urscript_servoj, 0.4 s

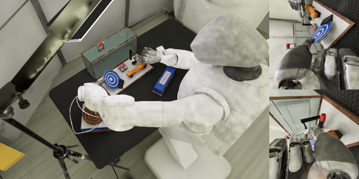R joints 35 -15 49 66 136 -33 -9, 579 10 97, 92 23 -32, -4 -76 -65, 20, tips -38 -84 196, -37 -111 198, -18 -77 99, 1 -78 93, 19 -85 82. L joints 95 -48 -43 58 -1 21 -6, 555 306 95, 7 -88 -46, 49 43 -75, 31, tips -48 78 197, -46 117 198, -21 74 101, -1 77 95, 18 83 84. Camera -48 557 1043, 40 -33 -86, -64 -76 0
servoj([0.6189, -0.2684, 0.8531, 1.1529, 2.3814, -0.5812, -0.1648]) # right
rq_move(202) # right
set_thumb([-0.038, -0.084, 0.196]) # right
set_index([-0.037, -0.111, 0.198]) # right
set_middle([-0.018, -0.077, 0.099]) # right
set_ring([0.001, -0.078, 0.093]) # right
set_little([0.019, -0.085, 0.082]) # right
servoj([1.6631, -0.8455, -0.7507, 1.0089, -0.0127, 0.3701, -0.0978]) # left
rq_move(172) # left
set_thumb([-0.048, 0.078, 0.197]) # left
set_index([-0.046, 0.117, 0.198]) # left
set_middle([-0.021, 0.074, 0.101]) # left
set_ring([-0.001, 0.077, 0.095]) # left
set_little([0.018, 0.083, 0.084]) # left

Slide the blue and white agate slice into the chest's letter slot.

servoj([0.6043, -0.2150, 0.9388, 1.1188, 2.3046, -0.6334, -0.1481]) # right
rq_move(255) # right
set_index([-0.037, -0.111, 0.197]) # right
rq_move(167) # left
set_thumb([-0.047, 0.078, 0.197]) # left
